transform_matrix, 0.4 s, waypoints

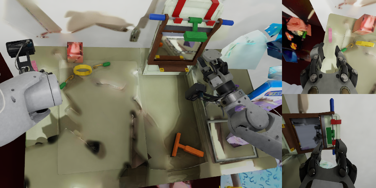R 526 -208 256, 91 43 0, 4 -9 99, 40. L 522 317 100, 58 16 -80, 27 -96 0, 34. Camera 157 193 866, 35 -26 -90, -10 -97 24
right matrix: -0.423 0.044 0.905 0.526 0.900 -0.092 0.425 -0.208 0.102 0.995 -0.001 0.256; gripper: 0.040
left matrix: 0.771 0.266 0.579 0.522 0.210 -0.964 0.163 0.317 0.602 -0.004 -0.799 0.100; gripper: 0.034

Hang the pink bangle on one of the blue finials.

right matrix: -0.391 0.050 0.919 0.480 0.901 -0.184 0.393 -0.188 0.189 0.982 0.027 0.222; gripper: 0.035
left matrix: 0.773 0.272 0.573 0.526 0.217 -0.962 0.165 0.316 0.596 -0.004 -0.803 0.099; gripper: 0.033
